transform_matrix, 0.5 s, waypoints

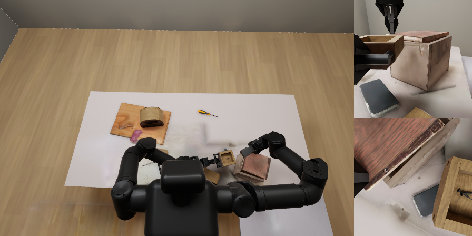R 300 -470 160, 0 0 -100, 88 48 0, 0. L 232 -238 139, 21 -92 -34, -8 33 -94, 14. Camera 6 3 1375, 40 2 -92, 1 -100 -2
right matrix: -0.476 0.880 -0.002 0.300 0.880 0.476 0.003 -0.470 0.004 0.000 -1.000 0.160; gripper: 0.000
left matrix: -0.975 -0.081 0.208 0.232 -0.223 0.330 -0.917 -0.238 0.005 -0.941 -0.339 0.139; gripper: 0.014

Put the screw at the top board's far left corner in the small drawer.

right matrix: -0.475 0.880 -0.003 0.287 0.880 0.475 0.002 -0.460 0.003 -0.002 -1.000 0.161
left matrix: -0.975 -0.082 0.208 0.232 -0.224 0.330 -0.917 -0.238 0.007 -0.940 -0.340 0.139; gripper: 0.000
